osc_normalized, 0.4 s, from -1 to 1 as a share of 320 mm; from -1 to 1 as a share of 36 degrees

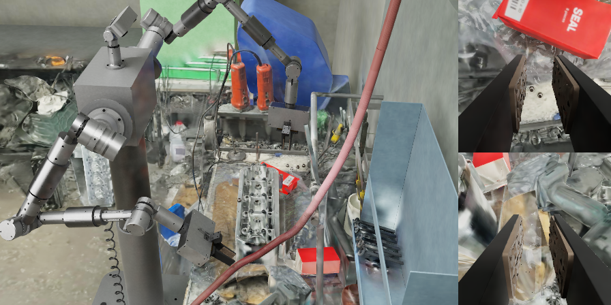R 372 -437 157, 78 2 -62, 0 -100 -2, 19. L 528 144 178, -1 -8 -100, -98 19 0, 19. Camera 487 -1560 1301, -9 82 -56, 99 10 0

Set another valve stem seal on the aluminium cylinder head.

[0.000, 0.000, 0.000, 0.000, 0.000, 0.000, 0.50, -0.012, 0.156, -0.037, -0.009, 0.024, -0.037, 0.52]
